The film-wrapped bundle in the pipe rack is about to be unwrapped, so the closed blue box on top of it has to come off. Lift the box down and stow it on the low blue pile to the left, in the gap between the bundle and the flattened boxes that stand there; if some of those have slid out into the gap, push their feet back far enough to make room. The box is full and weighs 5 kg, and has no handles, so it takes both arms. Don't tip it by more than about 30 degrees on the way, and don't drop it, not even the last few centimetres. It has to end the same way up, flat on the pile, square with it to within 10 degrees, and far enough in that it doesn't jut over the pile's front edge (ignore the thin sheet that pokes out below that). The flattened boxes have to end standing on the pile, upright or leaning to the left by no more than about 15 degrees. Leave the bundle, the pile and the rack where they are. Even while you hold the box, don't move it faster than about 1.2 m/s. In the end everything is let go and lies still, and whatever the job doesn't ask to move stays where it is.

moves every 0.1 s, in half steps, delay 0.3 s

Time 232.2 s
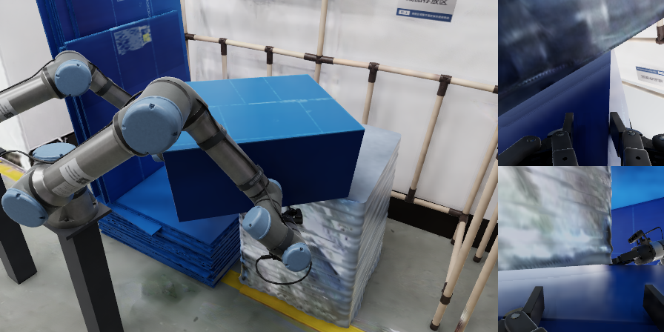C532 R521709518486525596401503485087 L482706623597476494498468595036

R475492487 L475474483
R475492489 L478474484
R480492492 L478474484503500495500
R480492492 L476474485
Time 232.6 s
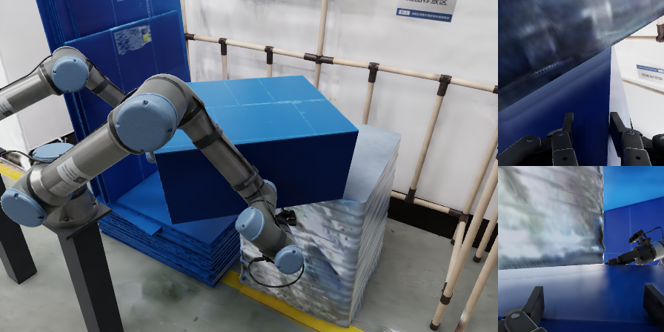C532 R516709516486525596401503485087 L476706621597476493498468595036

R480492492501498497500 L475476483503498495500
R480492490 L475476481
R480492490 L475476483
R480492490500498500500 L475474481501498496500
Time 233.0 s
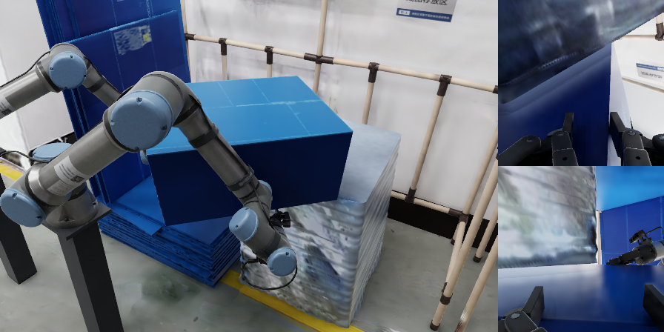C532 R511709514486525596401503485087 L471706618597476494498468595036

R482494491 L478474484
R485494492 L478476484
R487494492499498498500 L476476485503498495500
R487492492499496498500 L474476483503498495500
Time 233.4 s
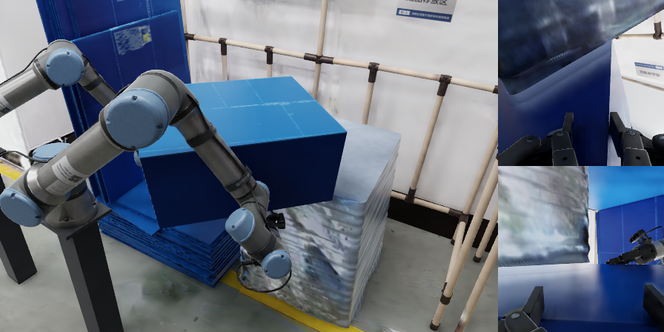C532 R507709512485524596401503483087 L465706616597476496496468595036

R487492492 L474476483503496495500
R487492494501496497500 L475476483503498495500
R487492494 L475478483503496495500
R487494494501496497500 L478476484503498495500
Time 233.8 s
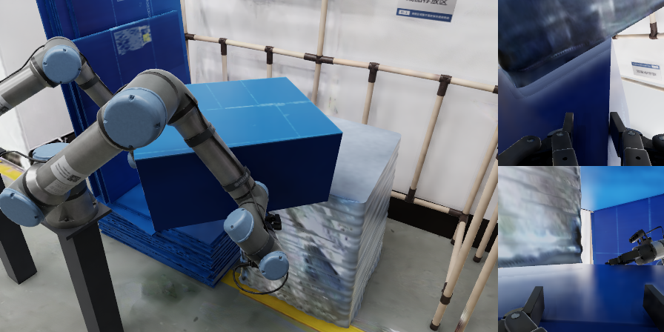C532 R504709511483525595402503481087 L460706614597476497494468595036

R488494495500496500500 L476476485503496495500
R488494495 L476476485
R491494497500496500500 L474478485503496495500
R491494497499494498500 L475478483503496495500
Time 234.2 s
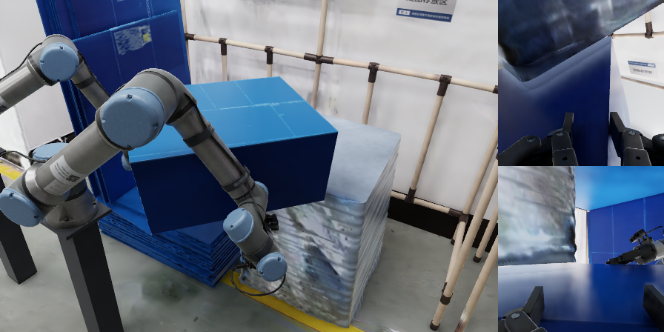C532 R501709510481524595402503479087 L455706612597475500492468594036

R491494497499494498500 L474478483501496496500
R489496497499494498500 L474476485501496496500
R491494499 L477476487
R491494499500494500500 L477478487503496495500
